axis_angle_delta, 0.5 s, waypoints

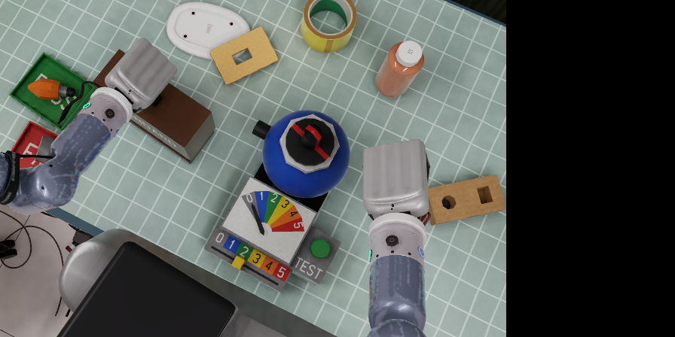R 450 -117 280, 0 2 -100, 87 48 1, 72, tips -14 49 150, -28 133 148, -27 76 81, -46 83 80, -63 89 75. L 454 280 140, -2 0 -100, 99 -12 -1, 19, tips 13 74 141, 28 110 138, 26 80 79, 43 81 74, 61 89 69. Camera 230 -36 1109, 19 10 -98, 47 -88 0

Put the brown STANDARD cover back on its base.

right position: 0.0 0.0 0.0; gripper: 7.7; thumb: 0.0 0.0 0.0; index: 0.0 0.0 0.0
left position: -0.2 0.4 -0.9; rotation: 0.29 0.95 0.10 0.5; gripper: 0.0; index: 0.0 0.0 0.0
